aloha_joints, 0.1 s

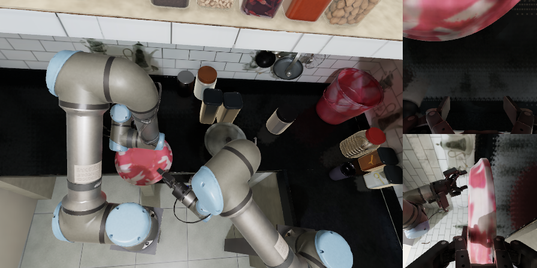R joints 142 -23 116 -94 85 -90, 267 289 99, 56 83 0, 0 0 -100, 33. L joints 92 -42 129 -207 -86 -189, 541 489 127, 46 10 -88, -22 97 0, 88. Camera -36 190 1173, 45 -7 -89, 11 -98 13
[1.613, -0.731, 2.257, -3.605, -1.501, -3.304, 1.00, 2.481, -0.399, 2.024, -1.637, 1.480, -1.576, 0.37]

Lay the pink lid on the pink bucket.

[1.613, -0.731, 2.257, -3.605, -1.501, -3.304, 1.00, 2.474, -0.397, 2.068, -1.708, 1.533, -1.580, 0.00]
